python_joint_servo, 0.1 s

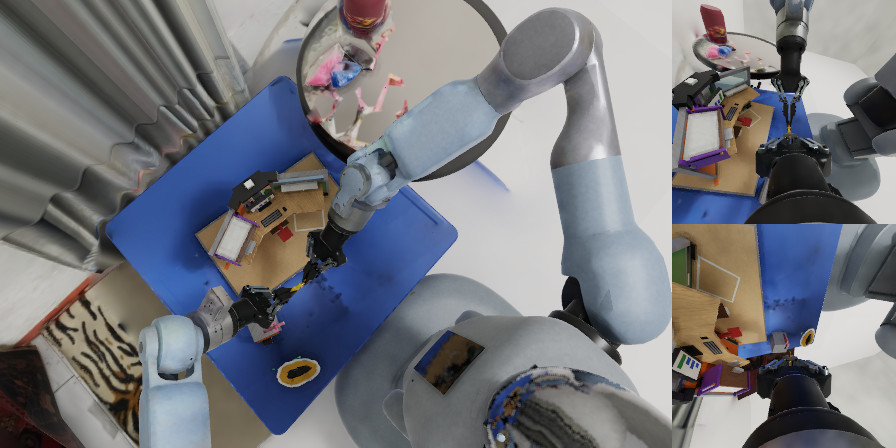R joints 40 55 -106 106 -96 4 21, 347 53 189, -9 73 -67, -97 10 24, 5. L joints 9 -33 38 -98 -33 26 68, 351 87 193, -25 -66 -71, -96 9 25, 5. Camera 267 52 1304, 10 -11 -99, -73 -69 0
right.servo_j([0.702, 0.954, -1.856, 1.853, -1.668, 0.067, 0.362])
right.gripper.move(0.005)
left.servo_j([0.149, -0.567, 0.659, -1.707, -0.570, 0.448, 1.185])
left.gripper.move(0.005)

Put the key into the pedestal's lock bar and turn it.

right.servo_j([0.702, 0.954, -1.856, 1.853, -1.667, 0.067, 0.364])
right.gripper.move(0.000)
left.servo_j([0.151, -0.567, 0.659, -1.710, -0.569, 0.442, 1.182])
left.gripper.move(0.000)
